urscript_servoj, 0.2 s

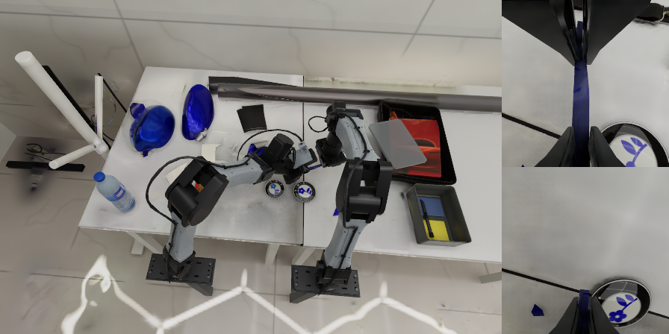R joints 0 113 95 -72 0 69, 373 -227 95, -1 0 -100, -93 -36 1, 7. L joints -41 111 68 4 23 18, 347 -157 94, 29 -76 -58, -94 -35 -1, 12. Camera -137 0 931, 50 3 -87, 8 -100 0
servoj([0.0055, 1.9747, 1.6495, -1.2536, -0.0005, 1.2083]) # right
rq_move(236) # right
servoj([-0.7107, 1.9452, 1.1951, 0.0713, 0.4012, 0.3158]) # left
rq_move(225) # left

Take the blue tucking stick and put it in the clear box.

servoj([0.0055, 1.9723, 1.6460, -1.2504, -0.0005, 1.2092]) # right
rq_move(255) # right
rq_move(255) # left
